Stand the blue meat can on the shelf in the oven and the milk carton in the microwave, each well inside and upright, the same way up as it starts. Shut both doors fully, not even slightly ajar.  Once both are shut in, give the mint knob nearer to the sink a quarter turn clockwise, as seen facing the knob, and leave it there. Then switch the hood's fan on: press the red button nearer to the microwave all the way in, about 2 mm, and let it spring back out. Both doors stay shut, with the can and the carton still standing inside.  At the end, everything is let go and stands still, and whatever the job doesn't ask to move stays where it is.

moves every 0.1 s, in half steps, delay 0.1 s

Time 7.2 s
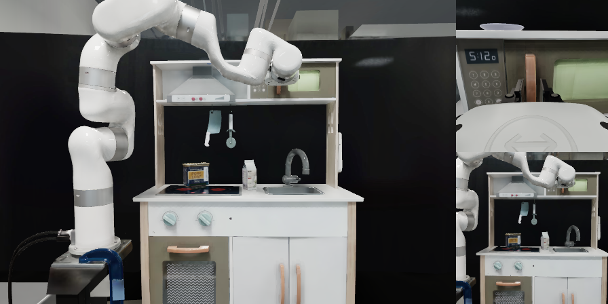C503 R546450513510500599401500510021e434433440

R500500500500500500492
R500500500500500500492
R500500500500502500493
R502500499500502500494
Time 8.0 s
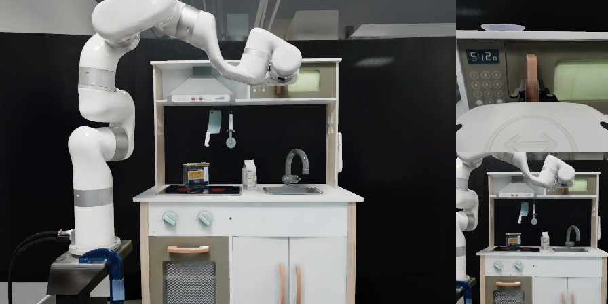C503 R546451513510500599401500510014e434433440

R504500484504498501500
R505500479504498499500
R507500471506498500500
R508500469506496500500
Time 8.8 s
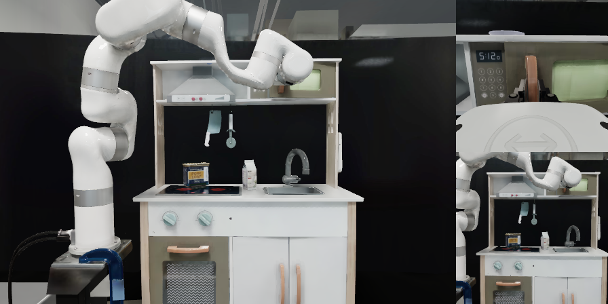C503 R547450504504491600400500504016e440436434

R514500468506496500500
R514500468508498500500
R516500469508498500500
R515500471506496500500
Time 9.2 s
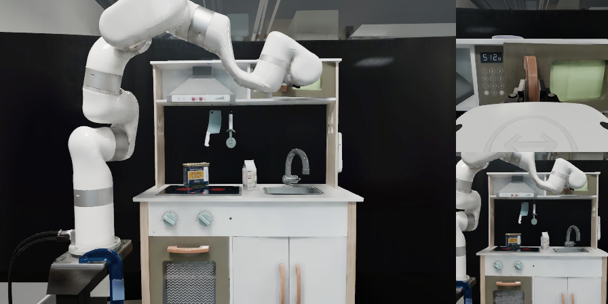C503 R549450500501487599400500501017e444438431

R518500469506498500500
R518500469506498500500
R519500472508498500506
R519500472508498500500
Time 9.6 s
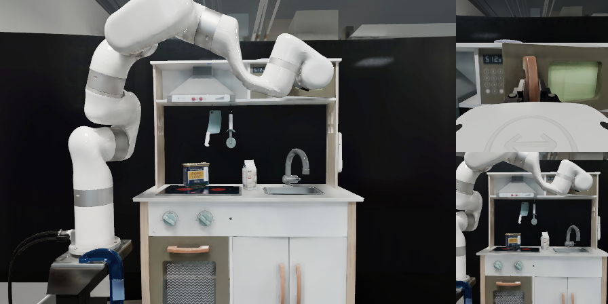C503 R552450493498481598400500498018e449442427

R519500472506496501500
R518500476506496501500
R520500478508498500500
R520500478508496500500
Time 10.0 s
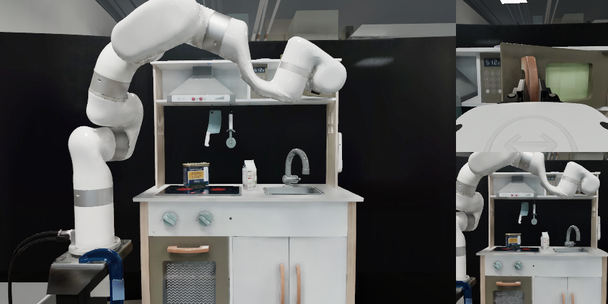C503 R555450489495477597400500495019e454446424

R520500478508496500506
R519500480506496500500
R519500480506496500500
R521500481508496500500
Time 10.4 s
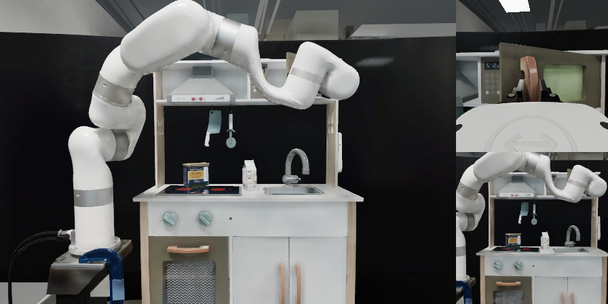C503 R559450484492471596400500492019e460452421

R521500481508496502500
R519500480506496500500
R521500483506496500500
R523500483508496500500
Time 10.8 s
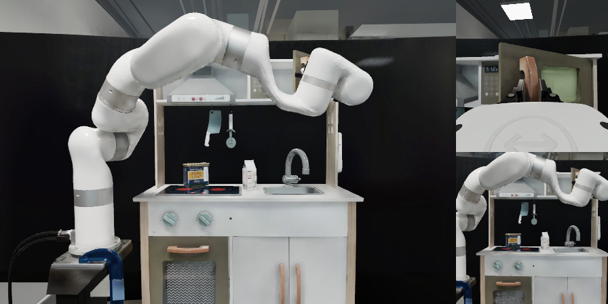C503 R563450480489467594401500489020e465458420

R523500483508496500500
R522500485506496501500
R522500485506496500500
R524498485508496500500
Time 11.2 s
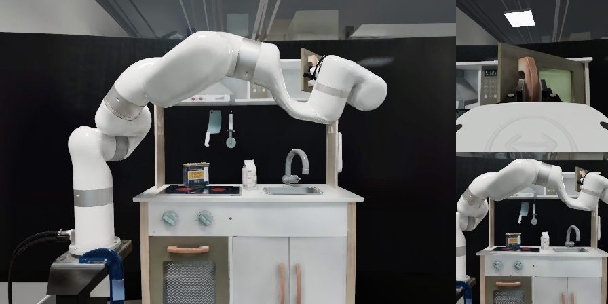C503 R567450476487463592401500486020e471467419

R524498485508496500500
R521500489506496500506
R514500495
R504500499
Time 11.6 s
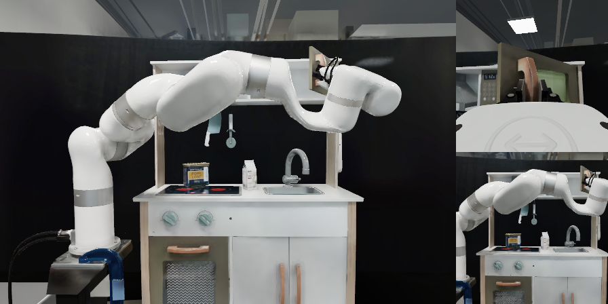C503 R572450473485458590401500483020e477477421

R501500502500500500514
R504500501500500500513
R504502501500500500510
R507502498
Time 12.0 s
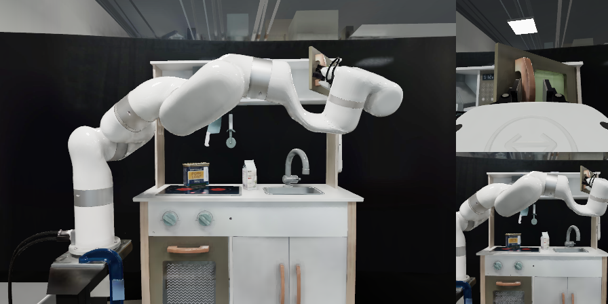C503 R573450474485458590401500483032e478479421

R505494489502502499500
R505488481502506499500
R504484474502508500500
R502482476502508500500
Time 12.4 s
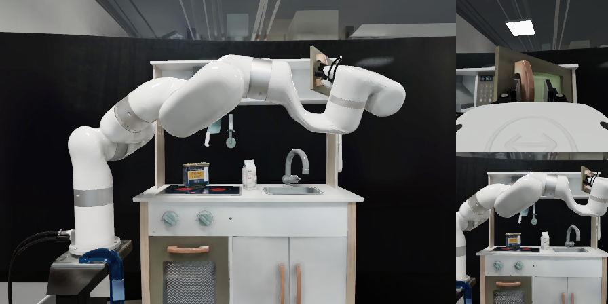C503 R574448470488457590401500487033e477478420

R501484480502508500500
R501486480502506500500
R501484478502506500537
R503486478504508501537
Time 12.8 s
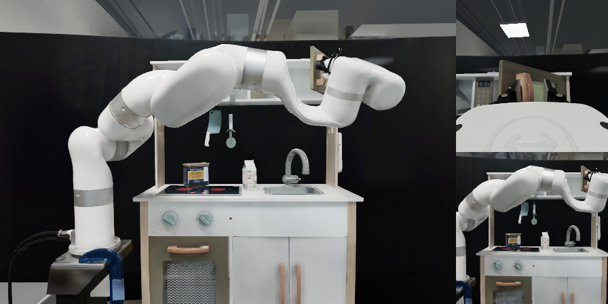C503 R575445466493456589400500492038e474474418

R501490486502506500526
R499496498500500500508
hold
hold
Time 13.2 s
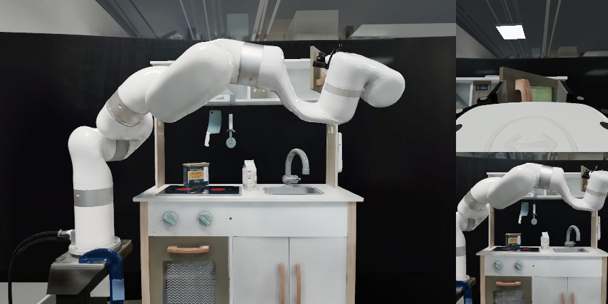C503 R575443463496455589400500495070e473472416

hold
hold
R499516498498502501500e494496492
R492552492493502502500e483492475
R475590492491502504500e473490458
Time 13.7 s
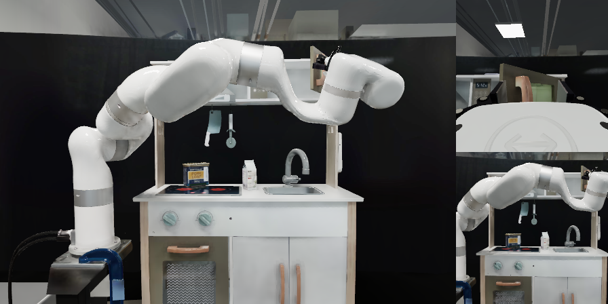C503 R574448463496458591400500496070e471471413

R456608503487500501500e462486447
R434602519486492499500e459486451
R428576523489490495500e465488460
R448546520493492496500e475490475
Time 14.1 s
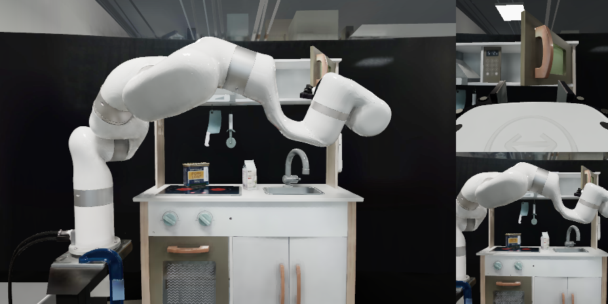C503 R565468463495467594400502495070e465469405

R477514511e490496491
R495500505
hold
hold
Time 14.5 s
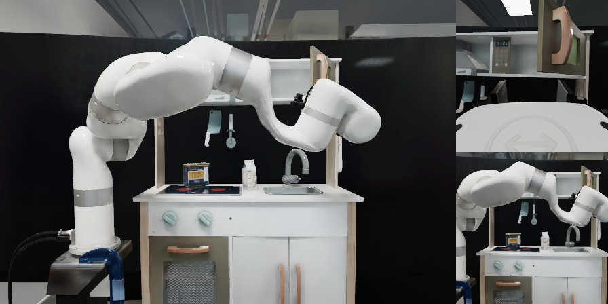C503 R560471465492469595400503492070e462468402

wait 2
R498518510498500501500e499500498
R489564534488498507500e497502495
R471618569478494513500e494504490
R441656595470490511500e494508484
R409672607465484508500e490510481
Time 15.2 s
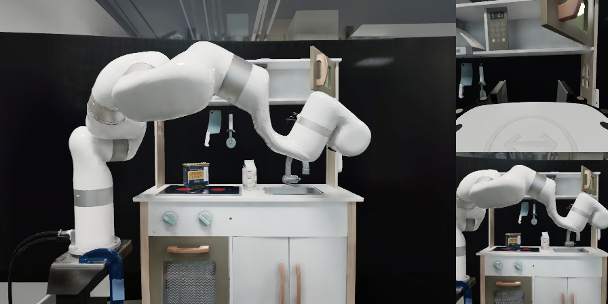C503 R556490475492482598400497491070e461469401

R384664609465478502500e490510481
R374644601469476492500e492510484
R378614585474476487500e491508485
R398578561483480487500e493506488
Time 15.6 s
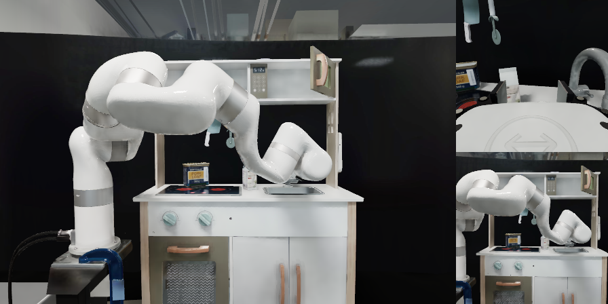C503 R531527497476513596403497476070e459470397

R435542537492486492500e496504493
R471514516497494497500e499502498
R495500503
hold
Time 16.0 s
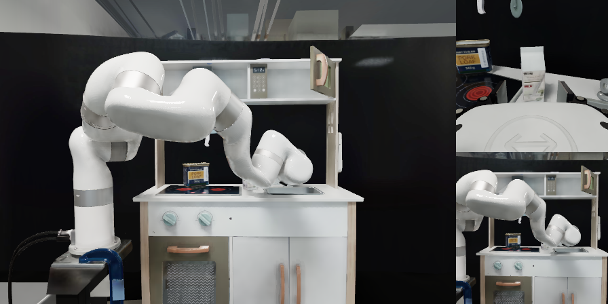C503 R523532502471518594404500471070e458471396

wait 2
R497502512
R492504523
R486504530
R491504520
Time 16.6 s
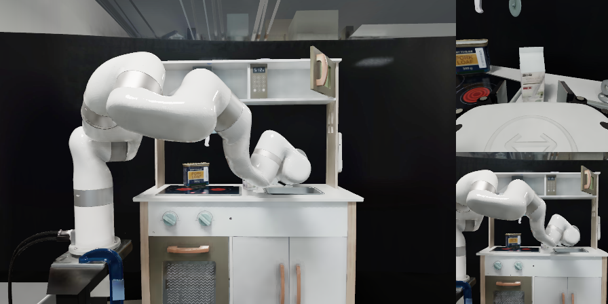C503 R522533504472518594404500471070e459471396

R491504520
R492504525
R486504530
R491502520
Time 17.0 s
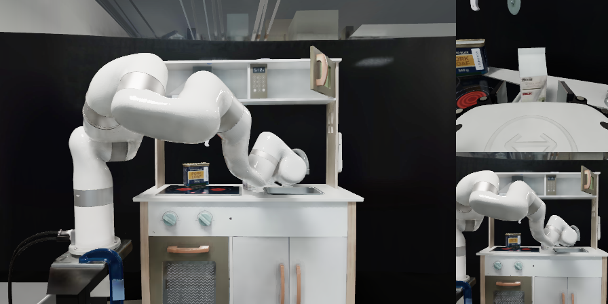C503 R521534510472518594404500471070e460471398

R491502518
R493504521
R490504524
R491504520
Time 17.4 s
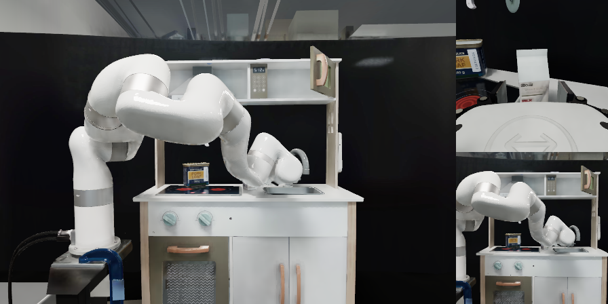C503 R519535514472518594404500471070e461472399

R495502513
R497500505502500500460
R500500502500500500460
R500500502500500500465
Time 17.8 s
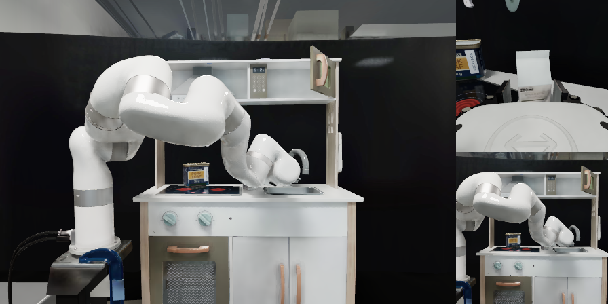C503 R518535516471518594404500471050e462472399

R500500502500500500484
R500500500500500500489
R500500500500500500489
R500500500500500500489
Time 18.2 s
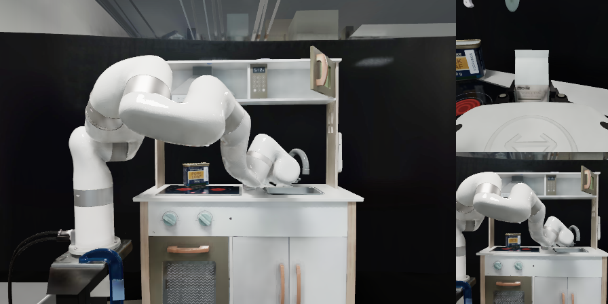C503 R518535516472518594404500471036e462472399

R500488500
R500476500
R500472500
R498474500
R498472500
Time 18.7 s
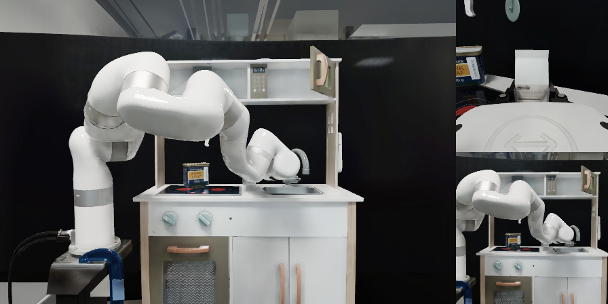C503 R518530516472518594404500471037e460470399

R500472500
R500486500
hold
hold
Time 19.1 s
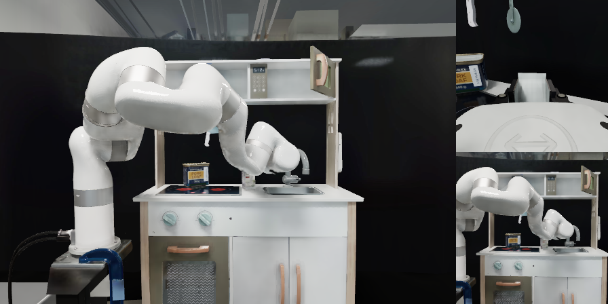C503 R518526516471518594404501471037e459468399

hold
R500500500500500500523
R500500500500500500523
R500500500500500500517
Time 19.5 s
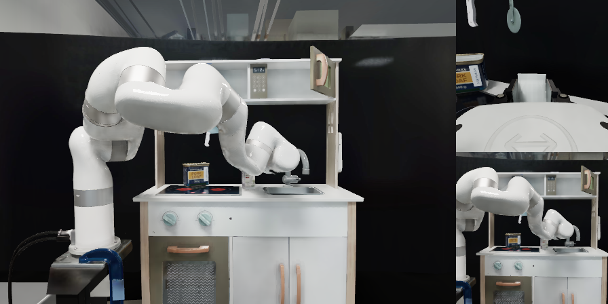C503 R518526516471518594404500471047e459468399

hold
hold
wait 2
R500512502
R499524506
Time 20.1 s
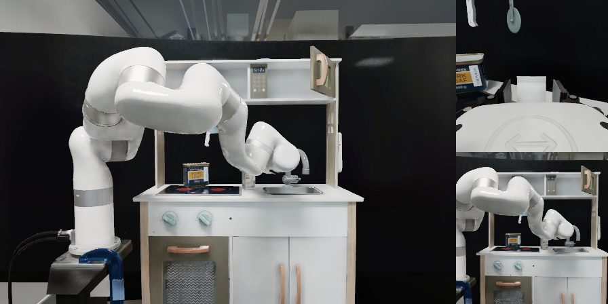C503 R518526516472518594404501471058e459468399

R498528508
R499514504
R499514504
R499520504
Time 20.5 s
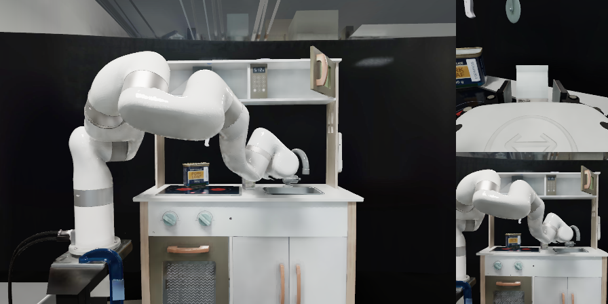C503 R518531517472518594404501471058e461471399

R499522506
R499518506
R500510502500500500466
R502502500500500500466
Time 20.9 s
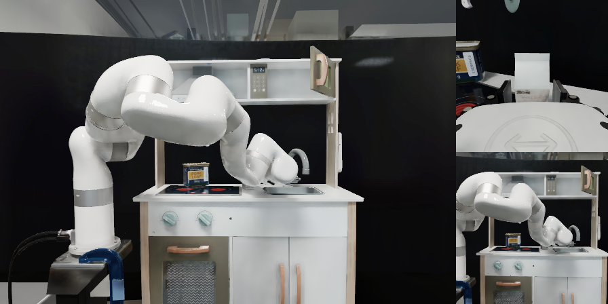C503 R517535518471518594404500471053e462472400

R502500500500500500476
R500500500500500500489
R500500500500500500489
R500500500500500500489
R500488500
R500476500
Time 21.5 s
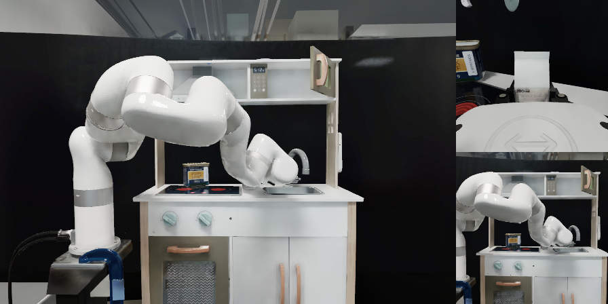C503 R518534518471518594404500471036e462472400

R500472500
R500472502
R500472502
R500472500
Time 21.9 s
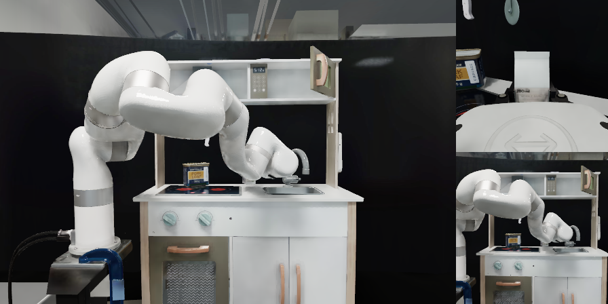C503 R518529518472518594404500471036e461470400

R498484500
R498496500
R498500501
hold
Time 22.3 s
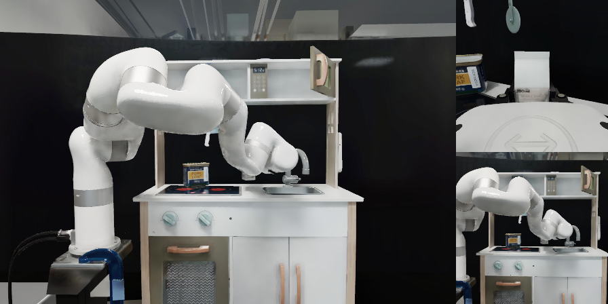C503 R518526518471518594404500471036e459468399

hold
R522470495500508500490e488494491
R567402480498528500490e459482473
R592348461499542498490e435470463
R564368464499532496490e445474474
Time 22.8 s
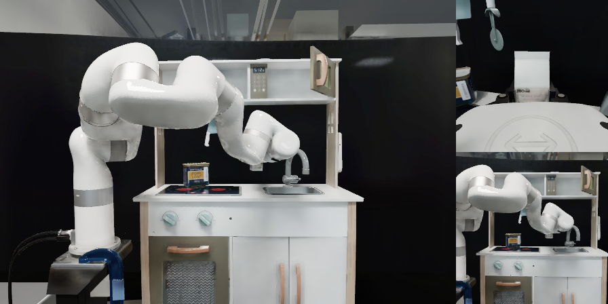C503 R528513514486519597401499486036e455466397

R520440486500512498490e476488490
R500488502
hold
hold
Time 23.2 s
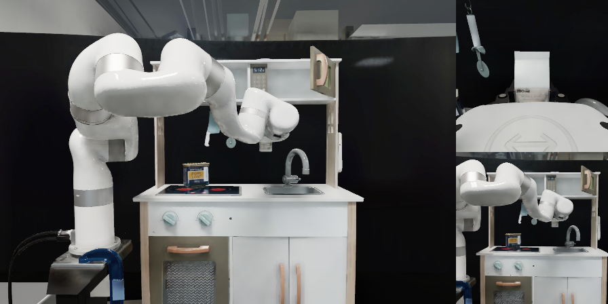C503 R533501511495519598400500495036e448463394

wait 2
R524474496498510500490e492486506
R576406484494532499490e476456523
R613324477493552494490e458424543
R608276481500558494490e450414560
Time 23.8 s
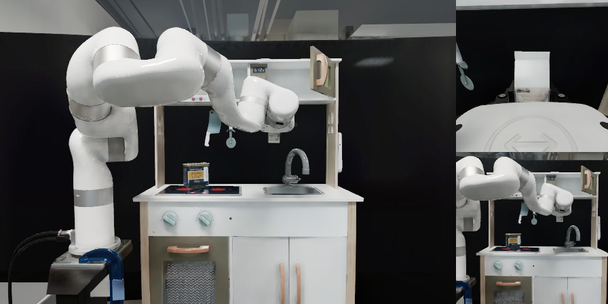C503 R544488509513521597401498513037e446457397

R571286497506550493490e454426563
R533354508504530493490e470452546
R506440508501510496490e487480519
R502490499
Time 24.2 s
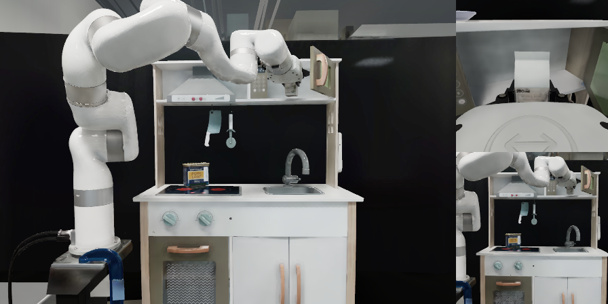C503 R557452508541518589409500542037e438445407

hold
hold
hold
R503500511
R509500521
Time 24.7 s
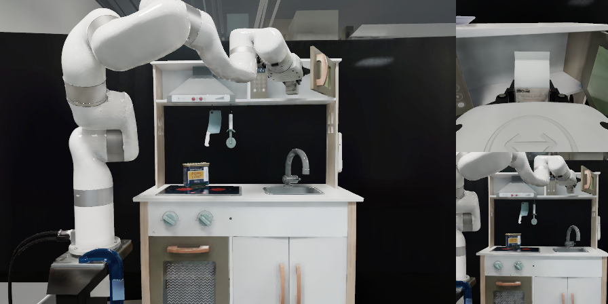C503 R558452508542517589410500543037e438444408

R512498526
R511498521
R512498519
R513498522
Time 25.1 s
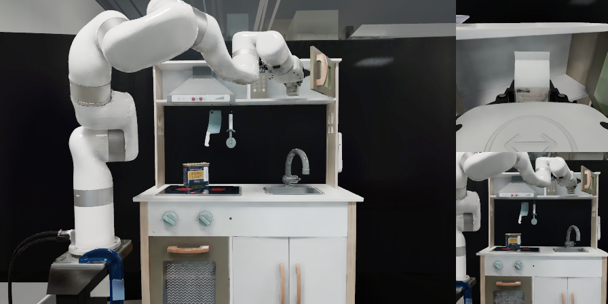C503 R560452513542517589409500542037e441444410

R515498524
R511498521
R512498519
R513498522
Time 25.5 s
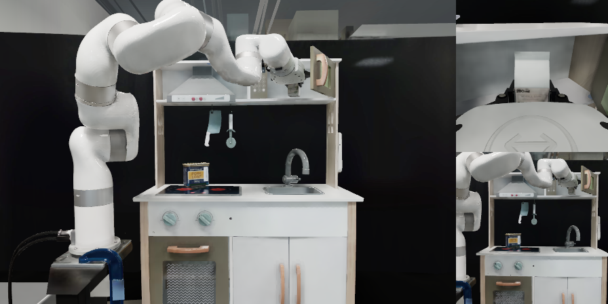C503 R562452518542517589409500542037e445444414

R515498524
R514496520
R512496519
R513498522
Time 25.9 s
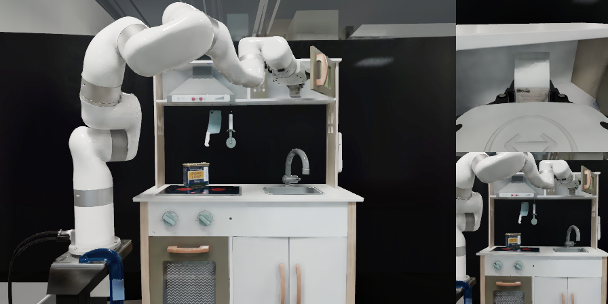C503 R565452524542517589410500543037e449445418

R513498524
R514498520
R514498520
R513500522
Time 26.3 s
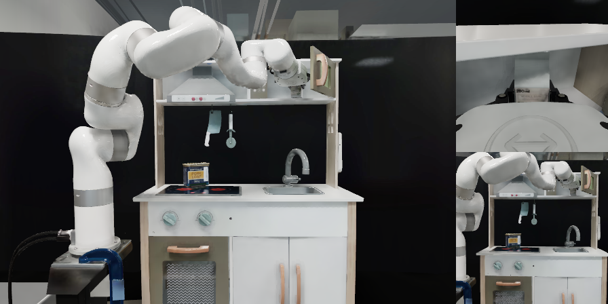C503 R567452529542518589409500542037e452446421

R511500515
R507506506
R504510501
R502506500
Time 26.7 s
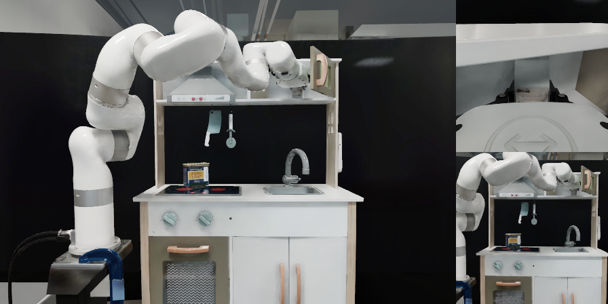C503 R568453531542517589410500543037e454446423

hold
R500500500500500500522
R500500500500500500522
R500500500500500500517
